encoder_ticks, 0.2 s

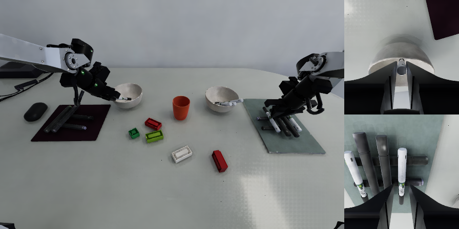R joints -17 121 86 -44 -4 -16, 423 -411 60, 21 0 -98, 1 100 0, 24. L joints -1 115 80 -27 11 18, 477 245 98, 46 -19 -87, 39 92 0, 13. Camera 30 -1 463, 70 0 -71, 1 -100 0
1856,3419,3031,1550,2007,1863,24,2032,3356,2960,1743,2168,2256,13

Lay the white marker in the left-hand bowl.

1854,3421,3029,1552,2008,1861,25,2031,3356,2960,1745,2166,2255,0
